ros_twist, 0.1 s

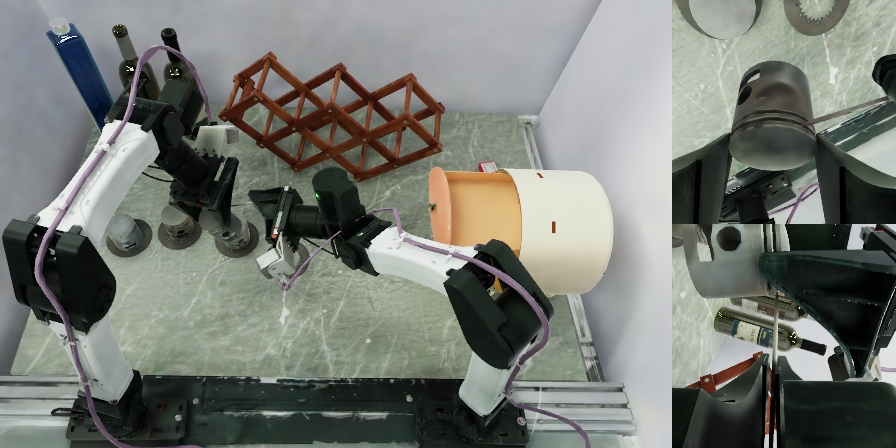R 344 95 209, 21 94 -27, -7 29 96, 2. L 323 171 187, 8 -35 -93, -32 -90 31, 57. Camera -150 -23 944, 52 -3 -85, 0 -100 4

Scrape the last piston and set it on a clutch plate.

right_twist: {linear: {x: 0.000, y: 0.002, z: 0.006}, angular: {x: 0.00, y: 0.00, z: 0.00}}
right_gripper: {position: 0.000}
left_twist: {linear: {x: 0.000, y: 0.000, z: 0.000}, angular: {x: 0.00, y: 0.00, z: 0.00}}
left_gripper: {position: 0.016}
